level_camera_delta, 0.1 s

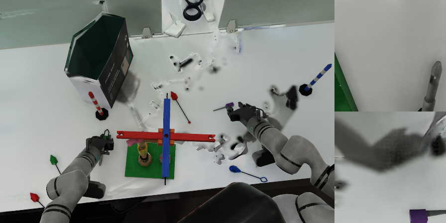R 229 956 382, -23 70 68, -95 -1 -31, 34. L -209 1002 288, 10 79 60, -99 1 15, 20. Camera 1017, 0 93 36, 100 0 0

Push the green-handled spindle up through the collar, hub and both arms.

R500500500500500500501 L501466499500500500480
